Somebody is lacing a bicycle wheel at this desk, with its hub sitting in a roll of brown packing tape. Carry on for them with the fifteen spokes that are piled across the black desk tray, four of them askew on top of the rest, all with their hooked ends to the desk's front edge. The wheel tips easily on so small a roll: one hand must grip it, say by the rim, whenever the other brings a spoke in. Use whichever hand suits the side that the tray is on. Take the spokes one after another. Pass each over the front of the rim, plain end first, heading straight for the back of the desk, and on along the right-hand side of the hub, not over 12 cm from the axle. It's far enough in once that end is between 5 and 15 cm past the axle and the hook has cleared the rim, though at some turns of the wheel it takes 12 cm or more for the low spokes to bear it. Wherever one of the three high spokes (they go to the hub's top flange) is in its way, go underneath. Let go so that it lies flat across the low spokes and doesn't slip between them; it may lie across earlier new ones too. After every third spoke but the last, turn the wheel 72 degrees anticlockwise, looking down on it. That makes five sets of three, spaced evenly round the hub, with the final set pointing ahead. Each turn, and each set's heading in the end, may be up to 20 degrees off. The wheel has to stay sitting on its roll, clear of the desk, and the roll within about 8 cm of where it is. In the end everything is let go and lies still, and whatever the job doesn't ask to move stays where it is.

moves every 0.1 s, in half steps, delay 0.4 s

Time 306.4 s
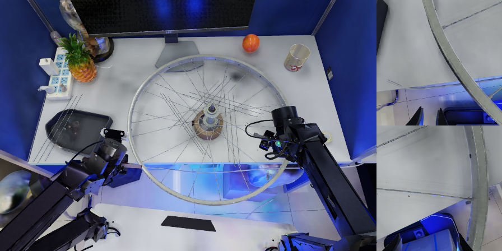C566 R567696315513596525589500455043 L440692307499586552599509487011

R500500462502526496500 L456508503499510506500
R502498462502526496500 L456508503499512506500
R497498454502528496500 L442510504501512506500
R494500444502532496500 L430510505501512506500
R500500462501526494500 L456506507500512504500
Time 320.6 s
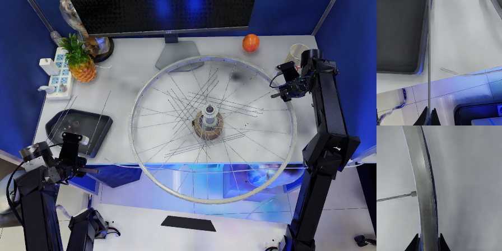C566 R585707372489596527594501534013 L414694304509586551598502480001

L550488477495488490499
L560484474495488488499
L535490484497486492499
L532490483497486494499
L546486477497488492499
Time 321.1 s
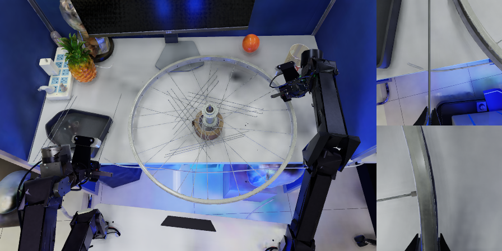C566 R585707372489596527594501534013 L428690299515586549598493482001

L558482474497486490499
L533490487499484494500
L531490487499482494500
L544486479499486492499
L556482474501486490500
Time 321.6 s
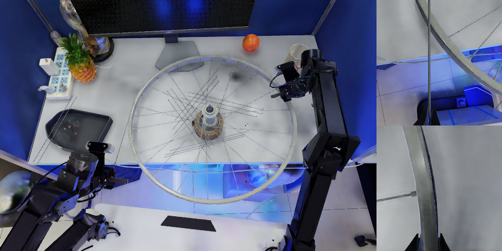C566 R585707372489596527594501534013 L442687293522586546597484483001

L531488487501486494500
L531488487501484494500
L544484477501488492499
L555482470503488490500
L533488485503486494499
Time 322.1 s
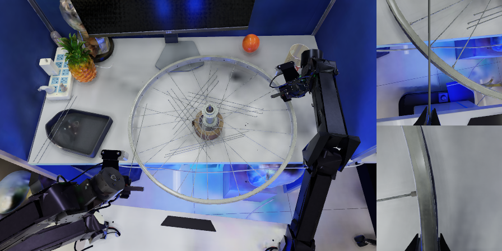C566 R585707372489596527594501534013 L454684286526586544596477488001

L532488483503486494500
L542486474503490492499
L553484464503490490499
L534490480505490493499
L532490481505490493500
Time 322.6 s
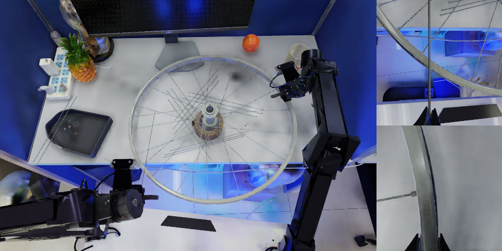C566 R585707372489596527594501534013 L465681279529585543596471493001

L543488471505490491499
L552490462505490489499
L534490480505492491499
L536490478505492491499
L545492467507494489499
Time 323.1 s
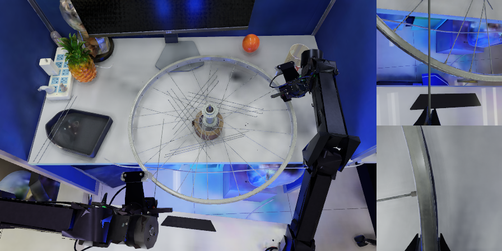C566 R585707372489596527594501534013 L476680270531585543594467497001

L552496456507494489499
L536492476507494491499
L536494476505492491499
L543494465507494489499
L549498453507496489499
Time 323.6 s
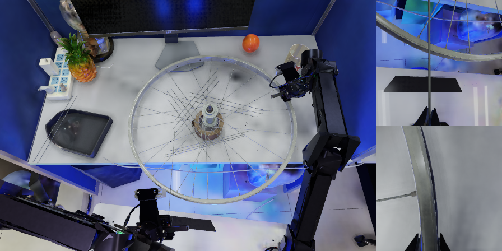C566 R585707372489596527594501534013 L486679259534584543593462500001

L533496472507496489499
L534498474507494489499
L542498463507494489499
L549502451507496489499
L533498472505496491499
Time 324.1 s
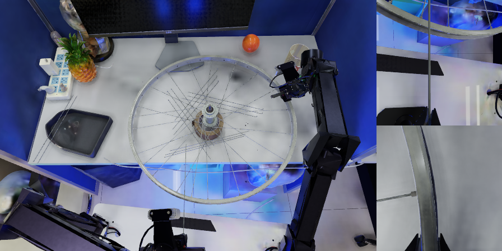C566 R585707372490596527594501534013 L496680249538582543591458502001

L531498473507496491499
L538500460507496491499
L543506449507498491499
L527500471507498491499
L529500473509498491499
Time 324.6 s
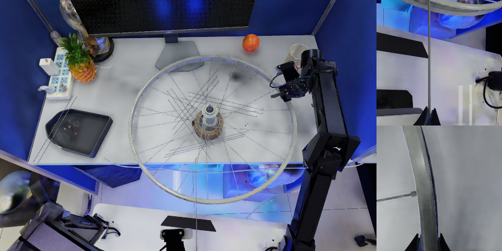C566 R585707372490596527594501534013 L505681239540580544588453504001

L538502460509498489499
L543508449509498489499
L529502469507498491499
L529500471507498491499
L536500462509498491499
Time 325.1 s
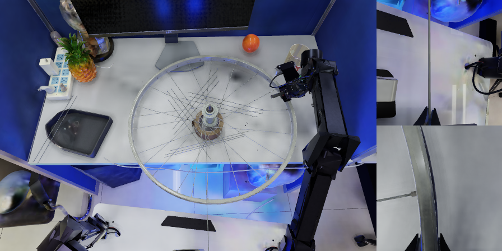C566 R585707372490596527594501534013 L513684227543578545586450504001

L541506450509498491499
L525502471509498493499
L528502475509498493499
L541502466509498491499
L548508457509498491499
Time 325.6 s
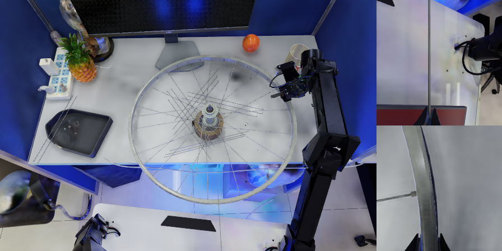C566 R585707372490596527594501534013 L522687214547576545584446504001

L529504507508500501499
L514498561507500511499
L511494583506500516499
L506490582503502514499
L500492576504504516499
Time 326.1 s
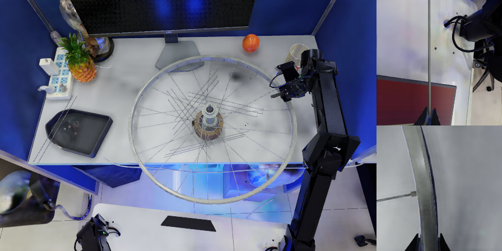C566 R585707372490596527594501534013 L531691204549574546583444504001

L498490577504504516499
L498492555505504510499
L498492555503504512499
L496492563502504516499
L495492583502502520499
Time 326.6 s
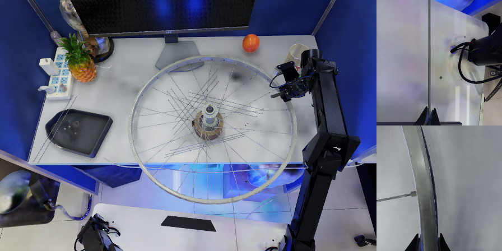C566 R585707372490596527594500534013 L533692221538580546589455505001

L494492561505502514499
L494492555505506514499
L492492563504506516499
L493492585504504520499
L494490561503504514499
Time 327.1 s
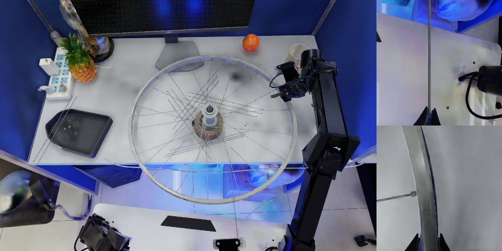C566 R585707372490596527594500534013 L533692236528585545594467506001

L493492553503504514499
L492496561504506518499
L493500583504504520499
L492502559506504516499
L493502553505504514499
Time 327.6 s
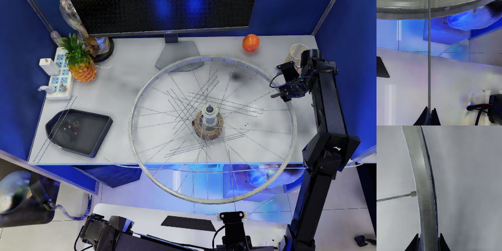C566 R585707372490596527594500534013 L532692250518589543597478504001

L494502561505506514499
L493504583506502516499
L494502561505502512499
L493504553505504512499
L494506561505506512499
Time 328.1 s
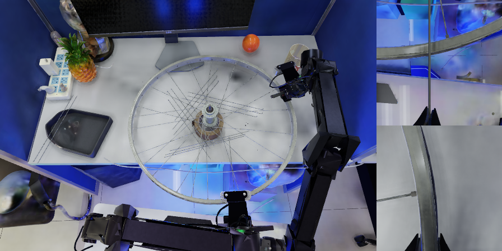C566 R585707372490596527594500534013 L532693263510591541599488503001

L492510581505504514499
L494506559507502509499
L495506553507504507499
L498508561509504507499
L496512583509502507499
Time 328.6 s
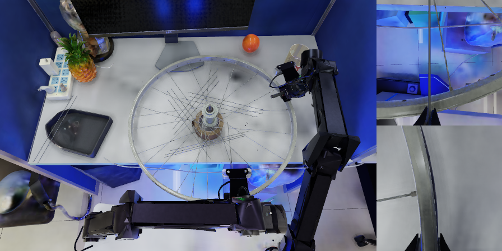C566 R585707372490596527594500534013 L532695278503591541600496502001

L496506561509502505499
L498504557510504503499
L500506558510504503499
L497510567510502503499
L494508561508500503499
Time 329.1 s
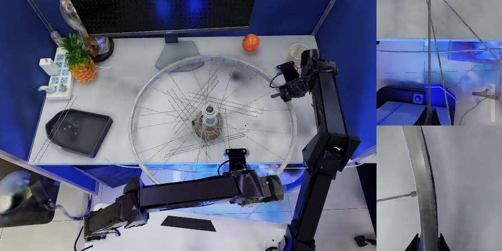C566 R585707372490596527594500534013 L531698293498591541600501502001

L496502539508502503499
L497506526508502503499
L498508524508502503499
L496510524508500503499
L495510525508500503499
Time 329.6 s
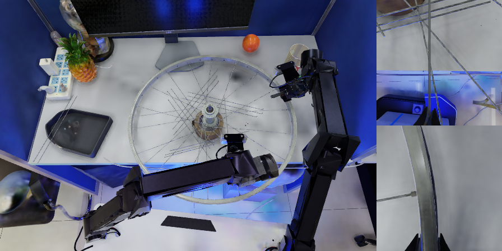C566 R585707372490596527594500534013 L531701305499590543600501502001

L494508521508500503499
L494506521508500503499
L494506521510500503499
L494506521509500505499
L495502515508500503499
